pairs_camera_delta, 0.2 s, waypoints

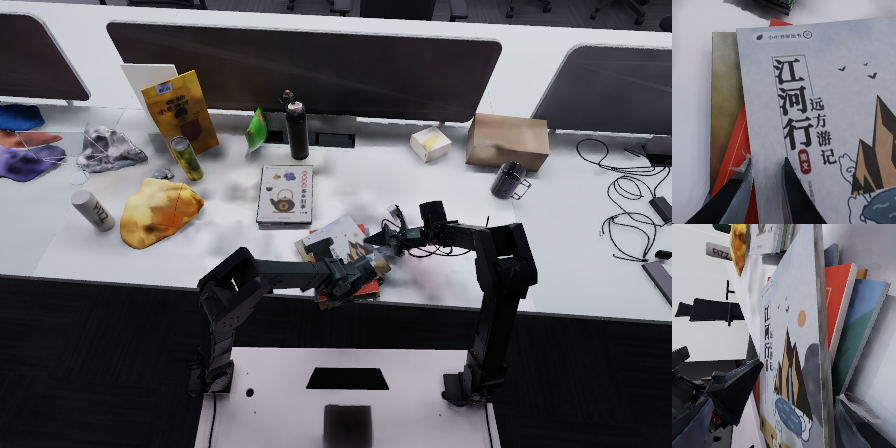R 104 62 1047, -93 18 33, 37 31 88, 88. L -25 125 1034, -18 -14 97, 92 -38 12, 22. Camera 978, 1 -54 -84

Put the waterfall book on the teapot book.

R: rotation rx=-0.1 ry=+0.0 rz=+0.0 grip=+1 | L: position x=+15 y=-1 z=+5 rotation rx=-1.6 ry=+1.9 rz=-0.1 grip=-1
